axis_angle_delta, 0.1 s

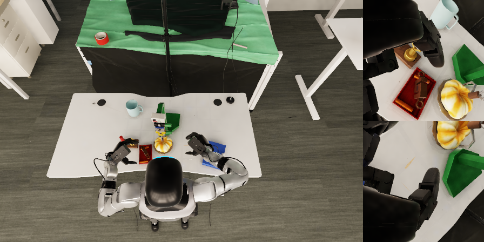R 285 -97 133, 5 80 -60, 100 -7 0, 72, tips -2 38 133, -4 124 128, -44 44 62. L 251 168 150, 0 -76 -65, -100 0 0, 92, tips 7 -24 131, 7 -135 134, -33 -36 59. Camera -162 -46 1157, 50 -2 -86, -5 -100 0

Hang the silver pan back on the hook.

right position: -1.5 -3.0 0.9; rotation: -0.53 -0.20 0.82 1.8; gripper: 7.8; thumb: 0.0 0.1 0.0; index: 0.0 -0.1 0.0
left position: 0.0 0.0 0.0; rotation: -0.01 -0.74 -0.67 0.1; gripper: 9.8; thumb: 0.0 -0.1 0.0; index: 0.0 0.1 0.0
